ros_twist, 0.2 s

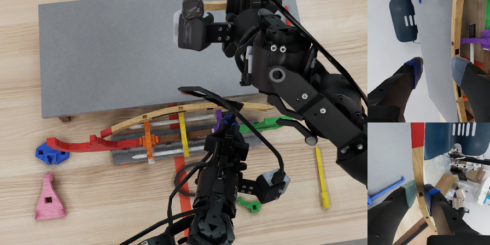R 441 -97 273, 74 6 -67, 68 -11 73, 9. L 291 -75 165, 85 -29 -45, -43 14 -89, 33. Camera 130 14 824, 26 -3 -97, -12 -99 0

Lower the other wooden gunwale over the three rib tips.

right_twist: {linear: {x: -0.019, y: 0.133, z: -0.022}, angular: {x: 0.14, y: 0.36, z: -0.20}}
right_gripper: {position: 0.000}
left_twist: {linear: {x: 0.000, y: 0.000, z: 0.000}, angular: {x: 0.00, y: 0.00, z: 0.00}}
left_gripper: {position: 0.034}
